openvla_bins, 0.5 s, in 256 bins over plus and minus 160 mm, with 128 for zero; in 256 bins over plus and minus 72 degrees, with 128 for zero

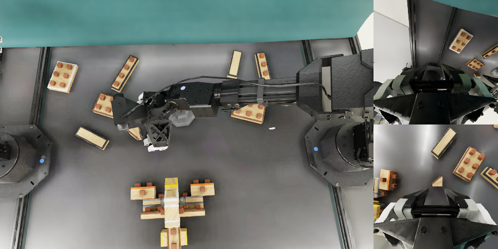R -122 18 686, -48 37 79, -22 -93 30, 50. L -502 -143 611, -1 37 93, 97 -23 11, 42. Camera 704, 1 -29 -96

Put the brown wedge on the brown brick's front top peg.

120 132 142 129 128 129 211 128 128 128 128 128 128 180
